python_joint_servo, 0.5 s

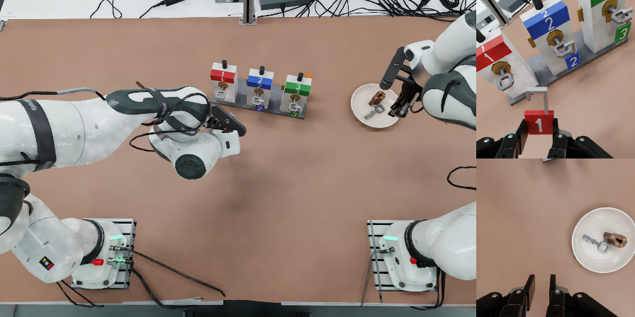R joints 35 -31 -18 -148 -12 119 -35, 370 -430 264, 0 -1 -100, 86 -51 1, 22. L joints -41 3 -11 -140 87 155 -90, 371 94 166, 66 -18 -73, -56 -77 -31, 33. Camera -43 32 1043, 32 2 -95, 0 -100 -2
right.servo_j([0.609, -0.543, -0.320, -2.590, -0.209, 2.086, -0.608])
right.gripper.move(0.022)
left.servo_j([-0.710, 0.061, -0.200, -2.440, 1.519, 2.702, -1.570])
left.gripper.move(0.033)

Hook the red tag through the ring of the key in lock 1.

left.servo_j([-0.729, 0.365, -0.197, -2.229, 2.000, 2.477, -2.406])
left.gripper.move(0.000)
